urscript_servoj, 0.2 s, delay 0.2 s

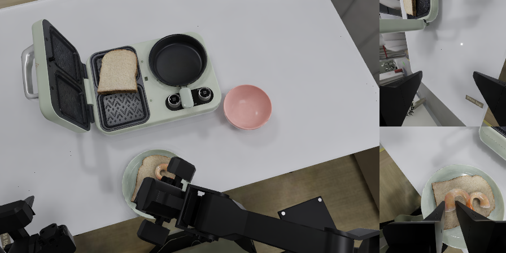R joints 59 97 65 -23 4 5, 226 69 66, 34 45 -82, 80 -60 0, 16. L joints 2 36 33 -40 0 89, 231 304 149, 73 3 -68, -68 -4 -73, 85. Camera 148 -2 766, 31 -7 -95, -23 -97 -1
servoj([1.0339, 1.6892, 1.1263, -0.4008, 0.0660, 0.0902]) # right
rq_move(208) # right
servoj([0.0410, 0.6359, 0.5823, -0.7003, -0.0042, 1.5606]) # left
rq_move(2) # left

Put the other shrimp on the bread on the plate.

servoj([1.0331, 1.7552, 1.0884, -0.3009, 0.0642, 0.0877]) # right
rq_move(212) # right
rq_move(0) # left
